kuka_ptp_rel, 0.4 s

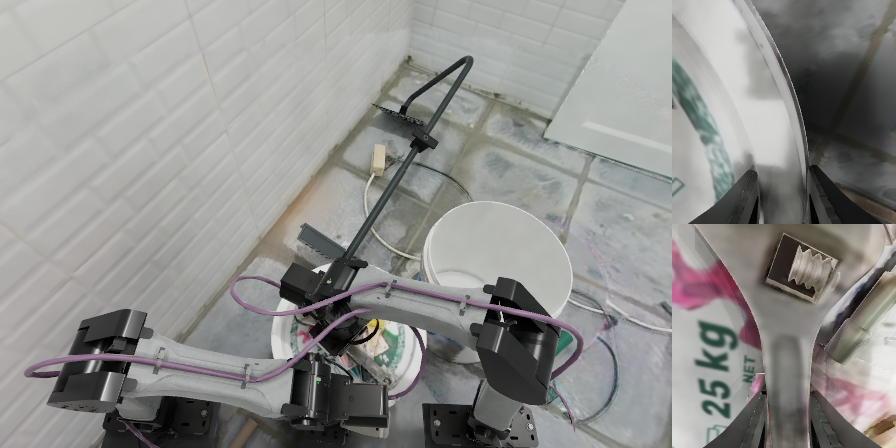R joints 65 101 74 -66 1 17, 133 -35 293, -1 -4 -100, 74 -67 2, 21. L joints -92 98 69 -51 -6 8, 8 -31 289, 10 -18 -98, -98 14 -13, 24. Camera -108 -19 1077, 55 1 -84, 4 -100 2

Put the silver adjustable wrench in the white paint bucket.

R: PTP_REL {A1 0.02, A2 -0.68, A3 12.05, A4 -12.81, A5 -0.02, A6 0.14}
R: GRIP(0.0)
L: PTP_REL {A1 0.10, A2 0.06, A3 0.10, A4 -0.14, A5 -0.03, A6 0.23}
L: GRIP(0.0)
